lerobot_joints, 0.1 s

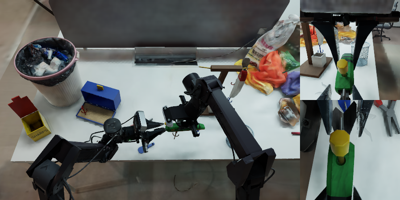R joints 21 120 123 -88 -18 -81, 373 -99 159, -8 30 -95, 97 23 -2, 24. L joints -28 112 49 65 48 -2, 358 -24 163, 25 -97 2, -97 -25 5, 21. Camera -1 6 867, 57 2 -82, 5 -100 1
{"right_j1.pos": 21.2, "right_j2.pos": 120.5, "right_j3.pos": 123.2, "right_j4.pos": -88.2, "right_j5.pos": -17.7, "right_j6.pos": -80.7, "right_grip.pos": 27, "left_j1.pos": -28.1, "left_j2.pos": 112.2, "left_j3.pos": 48.8, "left_j4.pos": 65.1, "left_j5.pos": 48.4, "left_j6.pos": -2.0, "left_grip.pos": 24}

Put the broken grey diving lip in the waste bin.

{"right_j1.pos": 21.2, "right_j2.pos": 120.5, "right_j3.pos": 123.2, "right_j4.pos": -88.2, "right_j5.pos": -17.7, "right_j6.pos": -80.7, "right_grip.pos": 0, "left_j1.pos": -27.9, "left_j2.pos": 112.6, "left_j3.pos": 48.5, "left_j4.pos": 65.4, "left_j5.pos": 49.1, "left_j6.pos": -1.0, "left_grip.pos": 25}
